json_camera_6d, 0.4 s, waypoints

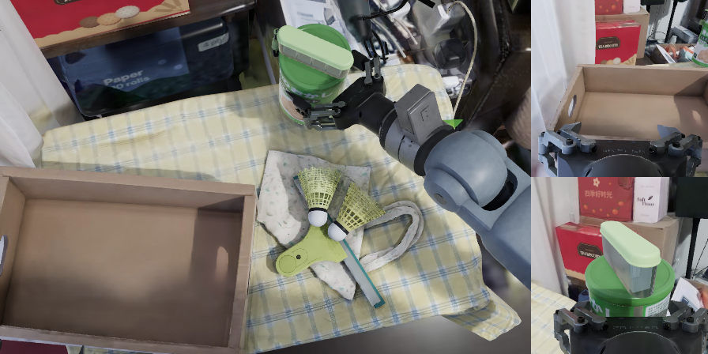R 67 -155 1081, -61 -50 61, 74 -64 20, 98. L -282 211 934, 5 -61 79, 100 5 -2, 103. Camera 1098, 0 -29 -96
{"right": {"position": [0.067, -0.155, 1.081], "rotation": [-0.293, -0.577, -0.762, 0.739, -0.643, 0.203], "gripper": 0.098}, "left": {"position": [-0.282, 0.211, 0.934], "rotation": [0.023, -0.790, -0.613, 0.999, 0.047, -0.023], "gripper": 0.103}}

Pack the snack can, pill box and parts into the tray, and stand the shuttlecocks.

{"right": {"position": [0.051, -0.178, 0.995], "rotation": [-0.289, -0.565, -0.773, 0.737, -0.647, 0.196], "gripper": 0.083}, "left": {"position": [-0.282, 0.211, 0.934], "rotation": [0.023, -0.790, -0.613, 0.999, 0.047, -0.023], "gripper": 0.103}}
